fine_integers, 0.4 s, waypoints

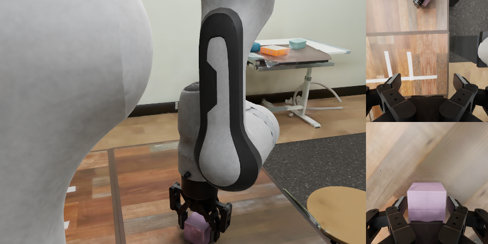R 305 -16 26, 0 0 -100, -74 -67 0, 67. L 323 244 445, -4 2 -100, -100 4 4, 85. Camera -203 153 528, 88 -23 -42, -25 -97 0
30535,-1580,2570,-28662,12801,-25,6729,32302,24372,44517,21622,-22557,-600,8494

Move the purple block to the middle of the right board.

30419,-1613,5267,-28674,12829,93,8500,32298,24372,44513,21622,-22556,-601,8493
